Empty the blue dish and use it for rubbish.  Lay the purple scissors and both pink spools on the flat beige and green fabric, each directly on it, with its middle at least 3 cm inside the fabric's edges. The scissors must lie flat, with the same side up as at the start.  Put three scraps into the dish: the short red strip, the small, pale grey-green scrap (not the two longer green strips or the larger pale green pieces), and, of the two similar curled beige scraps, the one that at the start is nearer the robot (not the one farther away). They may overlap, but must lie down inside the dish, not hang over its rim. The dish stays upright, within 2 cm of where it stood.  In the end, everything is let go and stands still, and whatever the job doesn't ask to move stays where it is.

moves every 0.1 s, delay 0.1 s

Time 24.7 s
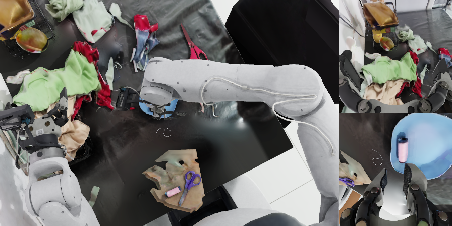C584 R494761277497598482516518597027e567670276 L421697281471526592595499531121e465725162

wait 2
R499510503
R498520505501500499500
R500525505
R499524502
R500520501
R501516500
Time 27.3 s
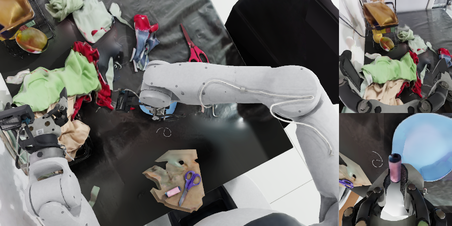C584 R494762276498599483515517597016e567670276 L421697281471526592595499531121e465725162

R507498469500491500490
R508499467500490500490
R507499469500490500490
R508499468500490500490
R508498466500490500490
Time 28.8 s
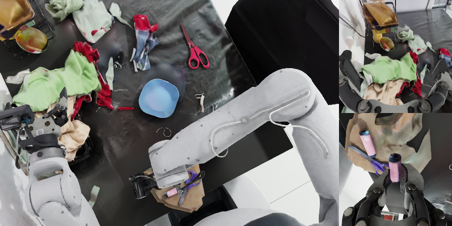C584 R505762227506598484465517592016e564670274 L421697281471526592595499531121e465725162

R503510484500493500490
R502510491500496500490
R500512497
R500512499
R500510499
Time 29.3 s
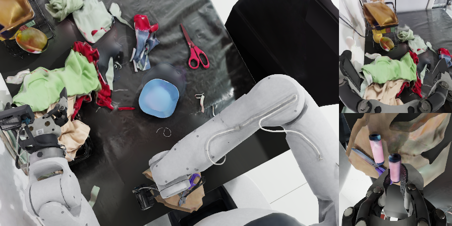C584 R507768222508598484458518589016e560673272 L421697281471526592595499531121e465725162

R500508499
R500507500
R500507499
R500506499
R500505499
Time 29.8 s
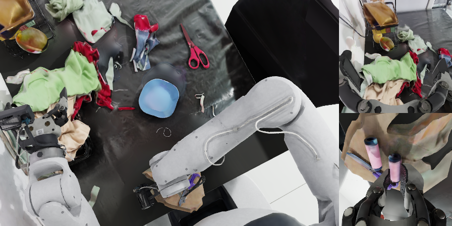C584 R507771222508598484458518589016e560675272 L421697281471526592595499531121e465725162

R499502500500499500514
R499500500500499500512
R499500500500500500509
hold
hold
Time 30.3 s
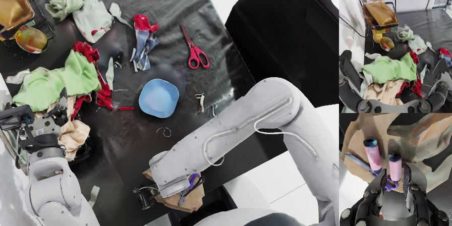C584 R507772221508598484457518589026e560675271 L421697281471526592595499531121e465725162

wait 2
R501488500
R501476500500499500500
R502474507500491502500
R505478514501484503500
R509486519502483503500
R509492520501483503500
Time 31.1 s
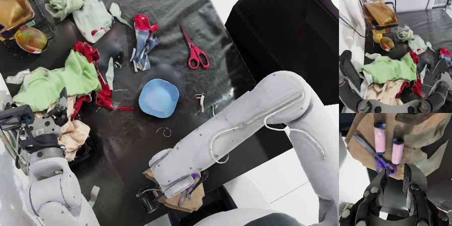C584 R508764223509599485446517582027e562669274 L421697281471526592595499531121e465725162

R512497523501483502500
R514499526502483502500
R516500528502483502500
R516501528501483502500
R516501529501483502500e526499508
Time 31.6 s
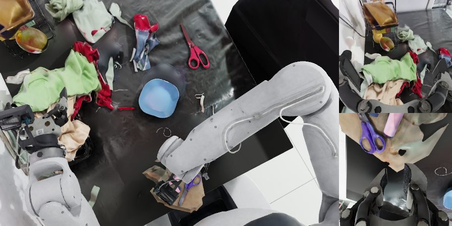C584 R515762236508599491419512557027e570662277 L421697281471526592595499531121e465725162

R517501529501483502500e527501507
R516502526500484502500
R517502527501484502500
R517501528501483502500
R517501528500483502500
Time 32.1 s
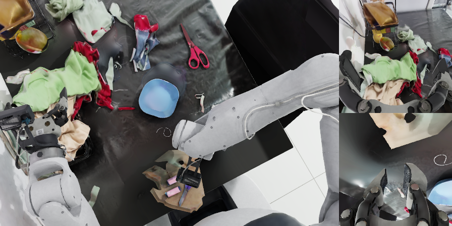C584 R523762251506600495404507526027e582661280 L421697281471526592595499531121e465725162

R517501527500484502500
R517502526500484502500e525494501
R517502526500484503500e514479500
R517501527502485502500
R512499518502491500500
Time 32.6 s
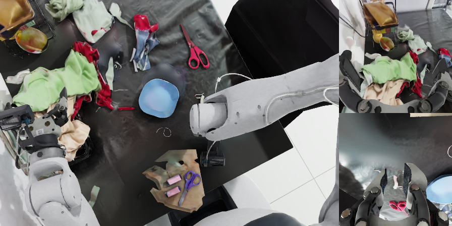C584 R530764265502600498400502494027e593658281 L421697281471526592595499531121e465725162

R510500512500493500500e500482499
R509500514500491501500e496476498
R510499518502491500500
R507500514501493500500
R504500508500496500500
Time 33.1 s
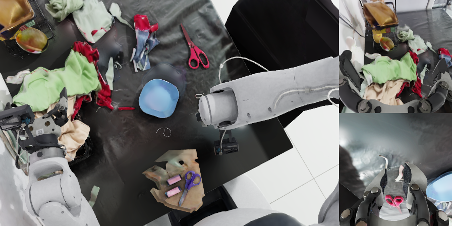C584 R535764272501600499403501478027e594650280 L421697281471526592595499531121e465725162

R504500506500497500500e488480497
R504500506500496501500e485477496
R506499509502496500500
R505500508501496500500
R504500506500496500500e492489497
